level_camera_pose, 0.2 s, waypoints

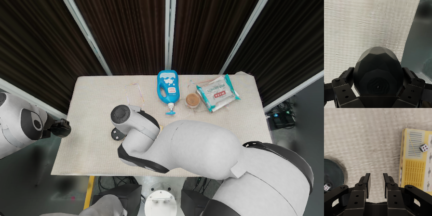R -137 829 190, 1 100 4, 98 0 -19, 20. L -501 765 194, 0 100 0, -98 0 -18, 69. Camera 908, 0 93 37, 100 0 0
R466707298501600504598500481020 L375691298500600500402500482069

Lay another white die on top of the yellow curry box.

R448710297500600500597500477020 L375691298500600500402500483030
